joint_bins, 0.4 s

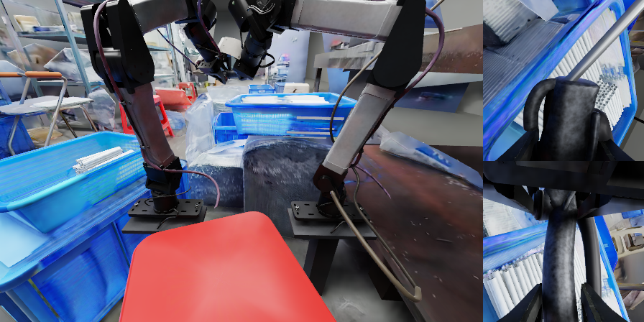R joints 59 75 87 -49 36 -35, 265 17 678, 83 25 -50, 55 -37 74, 26. L joints -20 80 100 -67 11 -75, 315 80 667, 55 -41 -72, 55 -47 69, 36. Camera -427 -3 704, 89 4 -45, 4 -100 0

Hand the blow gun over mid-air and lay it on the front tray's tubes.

128 128 128 128 129 128 0 128 128 127 127 128 128 0
